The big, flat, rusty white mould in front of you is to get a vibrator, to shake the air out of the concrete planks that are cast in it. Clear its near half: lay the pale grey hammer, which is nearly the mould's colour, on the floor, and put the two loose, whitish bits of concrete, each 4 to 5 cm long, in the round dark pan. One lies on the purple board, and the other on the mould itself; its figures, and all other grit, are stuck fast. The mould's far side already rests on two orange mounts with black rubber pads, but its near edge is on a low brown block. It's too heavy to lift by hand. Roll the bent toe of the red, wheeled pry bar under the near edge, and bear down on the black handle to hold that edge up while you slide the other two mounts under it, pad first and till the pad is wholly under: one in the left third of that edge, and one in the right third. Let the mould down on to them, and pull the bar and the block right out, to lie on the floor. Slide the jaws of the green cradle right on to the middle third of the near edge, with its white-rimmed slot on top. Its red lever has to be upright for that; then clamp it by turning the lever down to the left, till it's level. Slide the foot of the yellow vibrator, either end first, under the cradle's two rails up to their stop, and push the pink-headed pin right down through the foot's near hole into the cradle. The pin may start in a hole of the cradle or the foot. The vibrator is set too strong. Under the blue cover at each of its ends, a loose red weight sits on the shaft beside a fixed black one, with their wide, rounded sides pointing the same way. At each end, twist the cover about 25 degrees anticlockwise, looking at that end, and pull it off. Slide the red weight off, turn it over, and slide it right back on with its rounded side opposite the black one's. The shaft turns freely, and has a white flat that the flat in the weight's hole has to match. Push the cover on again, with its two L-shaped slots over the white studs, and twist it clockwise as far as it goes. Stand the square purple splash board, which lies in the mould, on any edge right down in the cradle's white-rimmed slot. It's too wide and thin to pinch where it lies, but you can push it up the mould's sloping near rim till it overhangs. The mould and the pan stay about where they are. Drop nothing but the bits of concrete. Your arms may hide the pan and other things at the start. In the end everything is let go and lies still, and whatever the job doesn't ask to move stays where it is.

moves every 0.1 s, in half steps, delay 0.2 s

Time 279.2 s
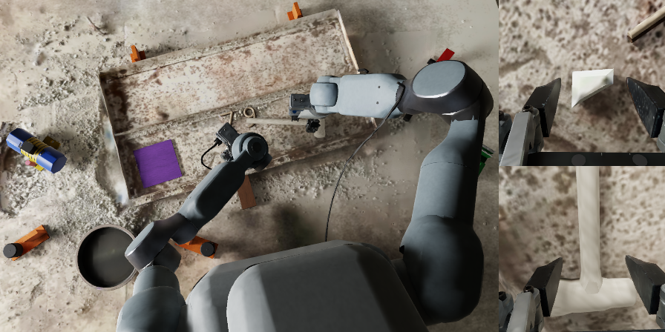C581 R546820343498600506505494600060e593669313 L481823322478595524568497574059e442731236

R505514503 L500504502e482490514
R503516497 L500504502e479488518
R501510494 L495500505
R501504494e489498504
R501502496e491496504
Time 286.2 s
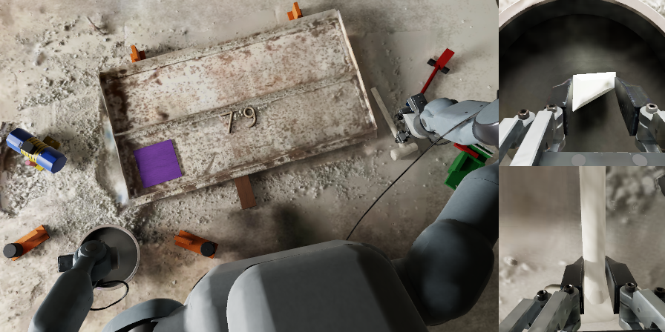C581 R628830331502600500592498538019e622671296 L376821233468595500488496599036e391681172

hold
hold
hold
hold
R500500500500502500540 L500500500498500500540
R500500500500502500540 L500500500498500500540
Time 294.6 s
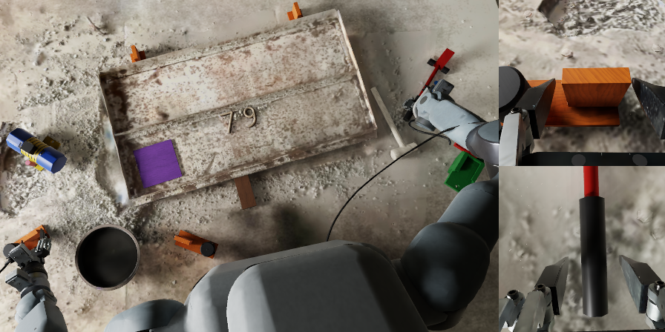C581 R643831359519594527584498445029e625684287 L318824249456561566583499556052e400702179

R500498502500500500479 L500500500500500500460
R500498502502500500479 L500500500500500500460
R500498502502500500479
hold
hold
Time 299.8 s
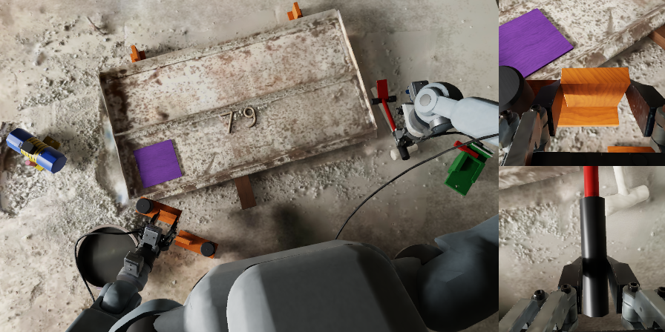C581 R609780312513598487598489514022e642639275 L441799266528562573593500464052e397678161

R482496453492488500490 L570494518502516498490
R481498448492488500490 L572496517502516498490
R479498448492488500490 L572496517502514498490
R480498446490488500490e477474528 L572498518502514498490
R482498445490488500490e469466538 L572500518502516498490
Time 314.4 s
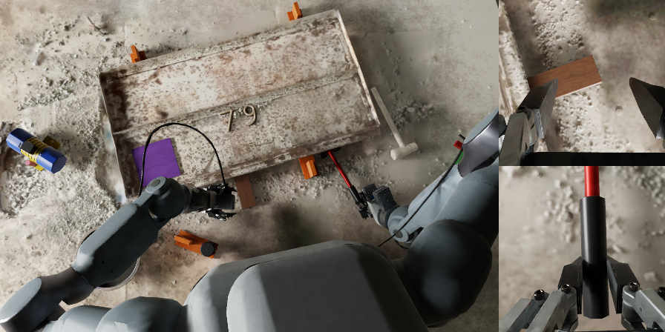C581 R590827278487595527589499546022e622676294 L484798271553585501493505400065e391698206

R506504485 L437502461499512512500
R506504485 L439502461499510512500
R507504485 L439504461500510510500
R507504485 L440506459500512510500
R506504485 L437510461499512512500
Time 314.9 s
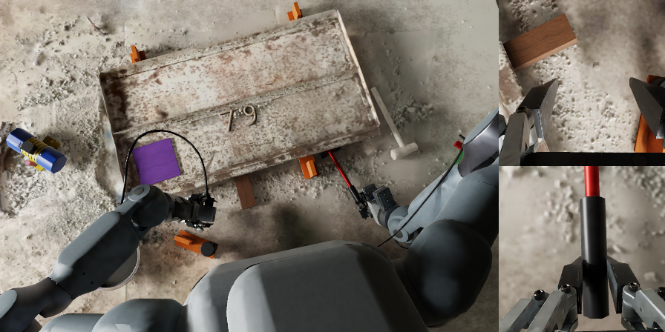C581 R590827278487595527589499546022e622676294 L468798263544590497483504401065e385688202

R506504485 L439510461497510512500e491470477
R507504485 L440510459498510510500e491470477
R507504485 L439510461500510510500
R506504485 L440510466500510510500
R506504485 L454508469498508508500
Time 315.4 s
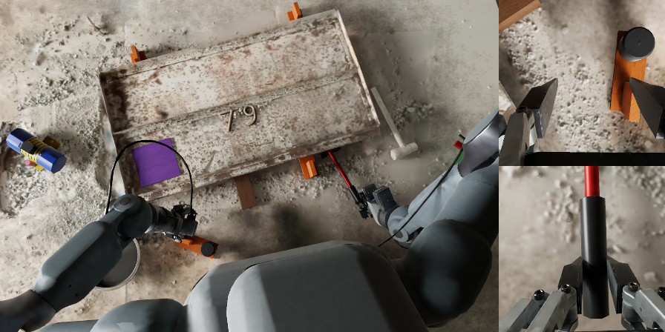C581 R590827278487595527589499546022e622676294 L451801254534594493474502404065e382679198

R507504485 L461506475498506508500
R507504485 L477504482
R506504485 L483504486499502504500
R506504485 L481504485499504504500
R507504485 L479504483
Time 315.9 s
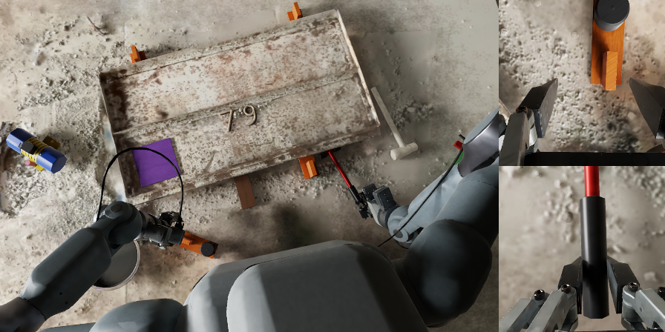C581 R590827278487595527589499546022e622676294 L442802249528596492469501405065e381674196

R507504485 L483504486500502502500
R506504485 L483504486499502504500
R506504485 L484504488
R507504485 L486504489500502502500
R507504485 L484504488499504504500
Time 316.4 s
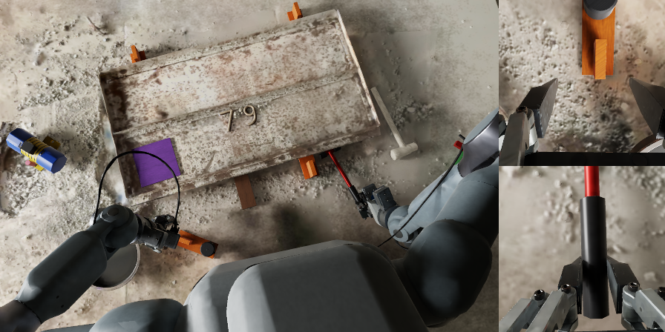C581 R590827278487595527589499546022e622676294 L439802247526596491467500406065e380672195

R506504485 L488502489
R506504485 L495500493
R507504485 L497500493
R507504485 L499500494
R506504485 L499500496
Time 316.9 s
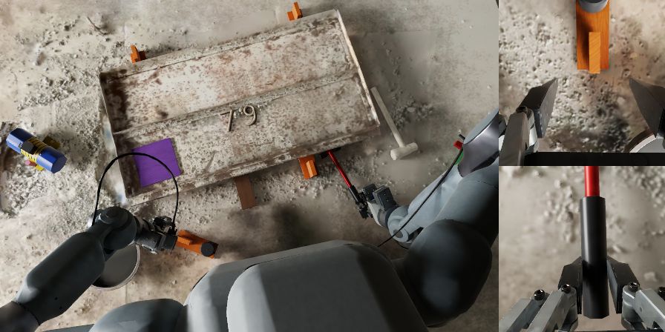C581 R590827278487595527589499546022e622676294 L437803246524597491465500406065e380672195

R507504485 L499502496
R507504485 L499502496
R506504485 L499500496
R507504485 L499500496
R507504485 L499500496
R506504485 L499502496
R506504485 L499502496
R507504485 L499500496
R507504485
R507504485 L506526491498500500485
R506504485 L513550489498500500485
R506504485 L516562483498498500490
R507504485 L509558486
R507504485 L505538489
R506504485 L502532492
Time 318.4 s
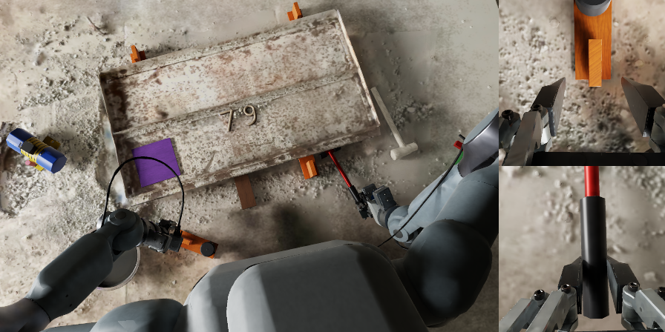C581 R590827278487595527589499546022e622676294 L440813244525596490465500406051e382678196

R506504485 L503532497
R507504485 L504530493
R507504485 L501524494
R506504485 L501518494
R506504485 L503516495
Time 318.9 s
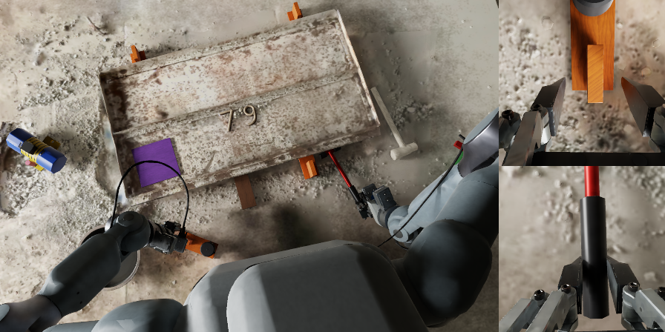C581 R590827278487595527589499546022e622676294 L441820244525596490466499406051e384684197

R507504485 L501516494
R507504485 L501516494
R507504485 L501516494
R506504485 L503514497
R506504485 L501508496
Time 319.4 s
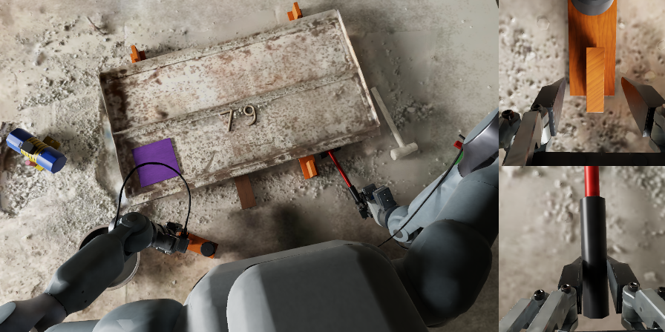C581 R590827278487595527589499546022e622676294 L442823243525596490466499406051e385687197

R507504485 L499504496
R507504485 L499502496
R506504485 L499502496
R507504485
R507504485
R506504485
R506504485
R507504485
R507504485
R506504485
R506504485
R507504485
R507504485 L500500500500500500460
R507504485 L500500500500500500460
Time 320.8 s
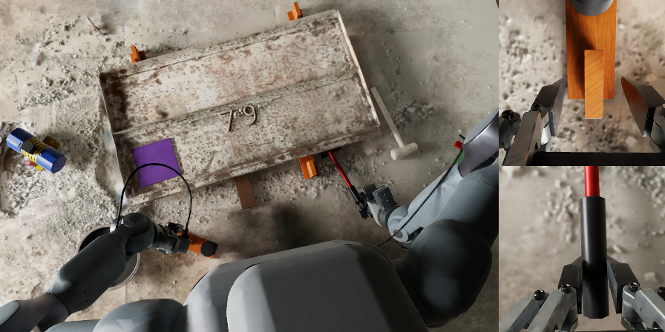C581 R590827278487595527589499546022e622676294 L442824243525596490466499406051e386688197

R506504485 L500500500500500500461
R506504485 L500500500500500500479
R507504485 L500500500500500500487
R507504485 L500500500500500500487
R506504485 L500500500500500500487
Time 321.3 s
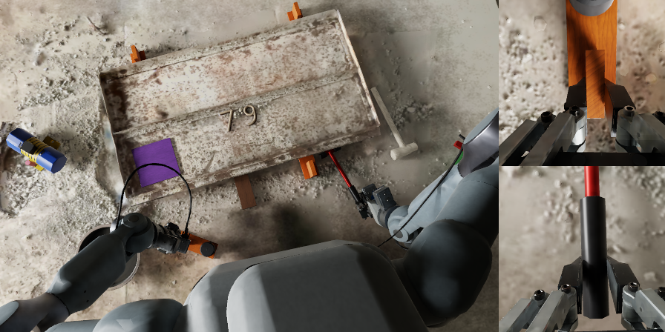C581 R590827278487595527589499546022e622676294 L442824243525596490466499406014e385687197

R506504485
R507504485
R507504485
R506504485
R506504485
R507504485
R507504485
R507504485
R506504485
R506504485
R507504485
R507504485
R507504485
R506504485 L502474502500496500490
R506504485 L502448502500490500490
R507504485 L508454508500478500490
R507504485 L516472510500468498490
R507504485 L517484508500464498490
R506504485 L510490509500464500490
R507504485 L513492507500464500490
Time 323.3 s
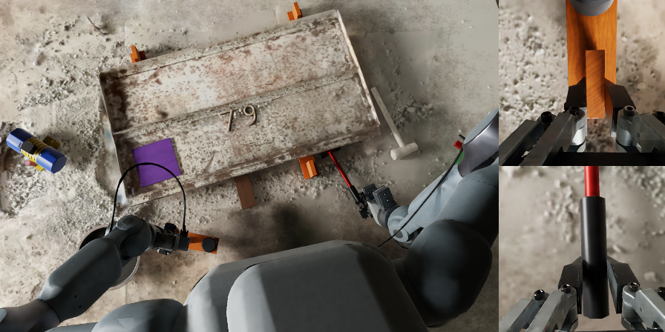C581 R590827278487595527589499546022e622676294 L443817243526596495488498401014e384682194

R507504485 L513494507502464500490
R506504485 L513494507502462500490
R506504485 L513494505500462500490
R507504485 L511496507500464500490
R507504485 L512496509500464498490
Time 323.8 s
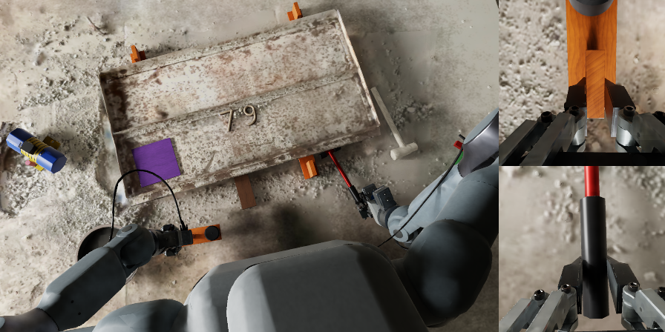C581 R590827278487595527589499546022e622676294 L446816245526596505524499403014e384681191

R506504485 L515496507500464498490
R506504485 L515496507500464500490e514514473
R507504485 L517496506500464500490e515518469
R507504485 L517494508500464498490
R506504485 L513496507500464500490
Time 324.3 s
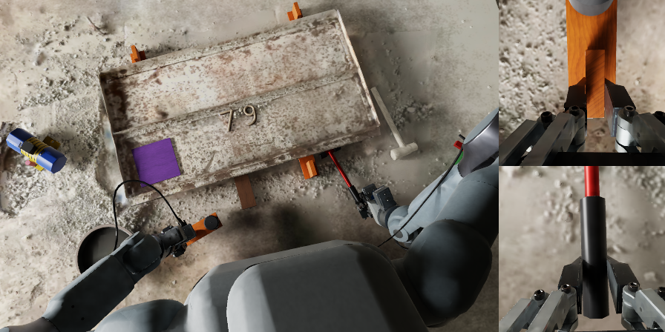C581 R590827278487595527589499546022e622676294 L449816246522597513555499417014e387683185

R506504485 L512496509502462500490
R507504485 L517494508502462498490
R507504485 L515494506500464498490
R506504485 L515496507500464500490e519520482
R506504485 L512496509500464500490e518520486
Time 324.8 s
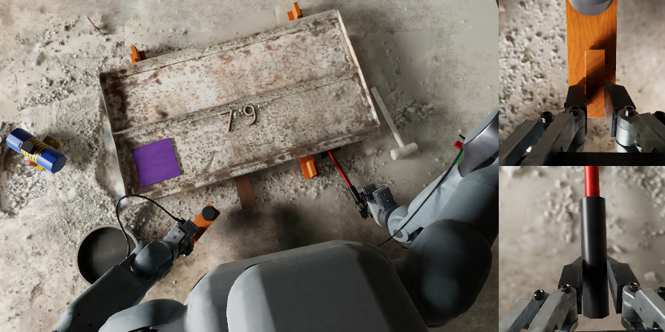C581 R590827278487595527589499546022e622676294 L451816248516596521581499441014e392688178

R507504485 L514494509500464498490
R507504485 L514494509500462498490
R506504485 L515496507500464500490
R507504485 L515496507502464500490e523524489
R507504485 L512494509502462498490e515520499
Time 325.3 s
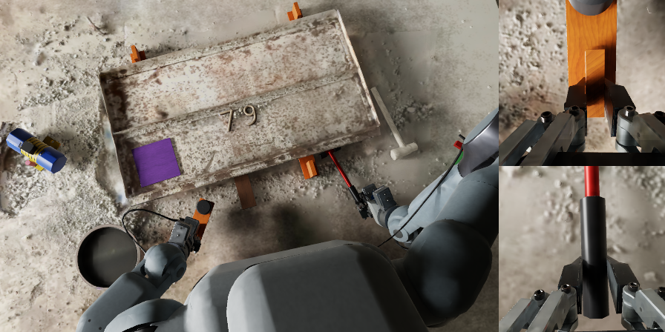C581 R590827278487595527589499546022e622676294 L454816249508597524596499472014e400695171

R506504485 L512494511500464500490
R507504485 L516496512500464498490
R507504485 L516498512502464498490e530528493
R506504485 L510502510502462500490e524528501
R506504485 L514506511502464500490
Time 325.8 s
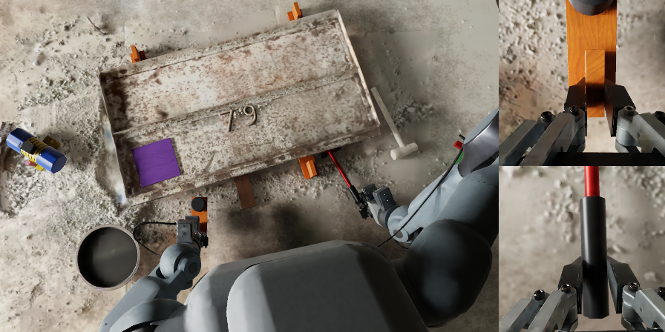C581 R590827278487595527589499546022e622676294 L457816251499597526600499507014e409703167

R507504485 L510526509500474498490
R507504485 L505546505500484498490
R507504485 L492538519500492502490
R506504485 L491522529e492518535
R506504485 L485506548e481514545
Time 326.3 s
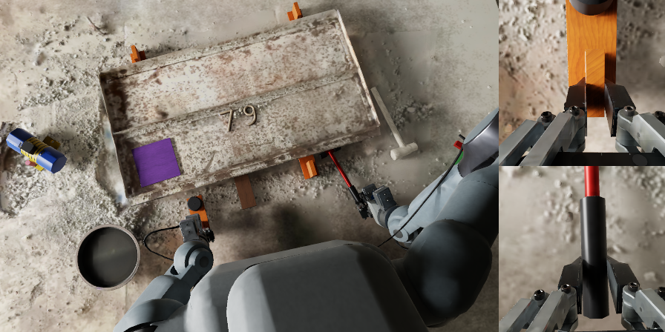C581 R590827278487595527589499546022e622676294 L459823253494597525596499528014e415710168

R507504485 L479500557
R507504485 L482498560
R506504485 L486498554
R506504485 L487498540e481504537
R507504485 L489498532e475498537
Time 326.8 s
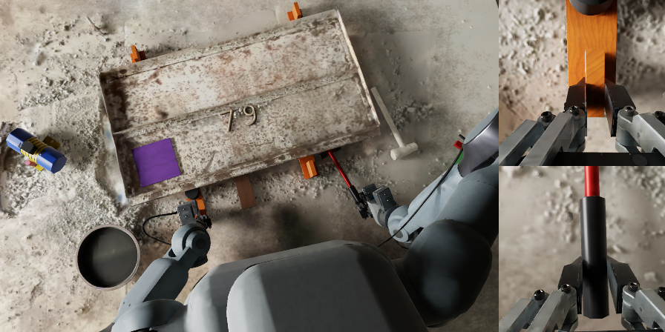C581 R590827278487595527589499546022e622676294 L455824264493597525596500528014e414714176

R507504485 L489498530
R506504485 L493498529
R506504485 L495498523
R507504485 L496498519e479494528
R507504485 L494496517e475492529
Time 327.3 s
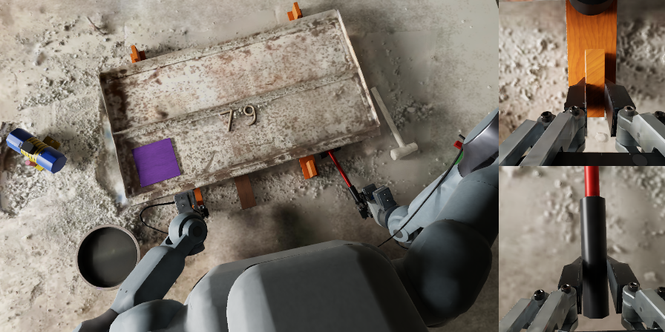C581 R590827278487595527589499546022e622676294 L453824270493597525596500528014e411715183

R507504485 L492500517
R506504485 L496504516
R506504485 L498504516
R507504485 L499500512e488496518
R507504485 L501500506e487494513
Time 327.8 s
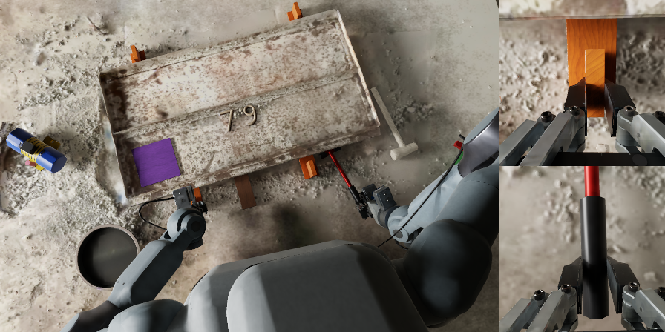C581 R590827278487595527589499546022e622676294 L452825273493597525596500528014e409715187

R506504485
R507504485
R507504485
R506504485
R507504485
R507504485
R507504485
R506504485
R506504485
R507504485
R507504485
R508492483491498494490 L500500502500500500540
R508480483486498491490 L500500502500500500540
R508474483482500490490 L500498502500500500540
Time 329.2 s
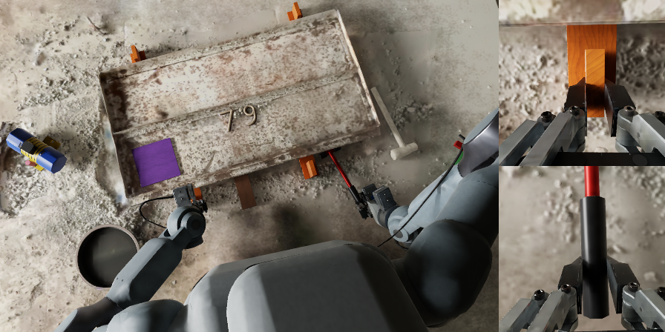C581 R590827278488596526588498547022e622674295 L452825274493597525596500528020e408714189

R506472483481500492490e516456500 L502498500500500498540e487492511
R506472485481500492490e517458498 L503478495500500498528e478484507
R506472485481500492490 L504458493500502500515
R505472487481500492490 L516450493
R505472487482500490490 L520452492
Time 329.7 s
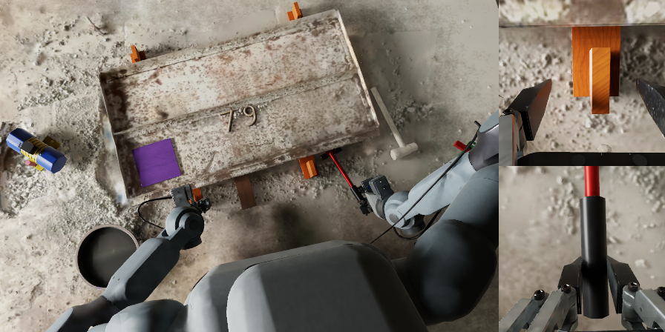C581 R590820277496599512588498547022e624664296 L452821273493597525596500528079e405712190

R505472489482498490490 L528456496499500496500
R504472491483498492490 L533460499
R495472505487500493490 L541474507497502493500e499506520
R495472505485500493490 L553486512496502491500e503514530
R508484481493498496490e515488489 L549490519497502493500
